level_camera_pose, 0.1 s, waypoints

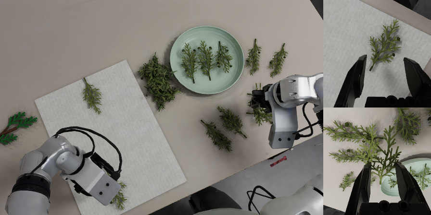R 233 847 269, -15 98 15, -99 -14 -7, 32. L -129 861 82, 38 89 -25, -67 8 -74, 51. Camera 926, 0 96 29, 100 0 0
R558712317485598515401486493032 L468715270538589475433508426051

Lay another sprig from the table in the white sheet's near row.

R546711313475597507404476484000 L467715272545588483448510415052
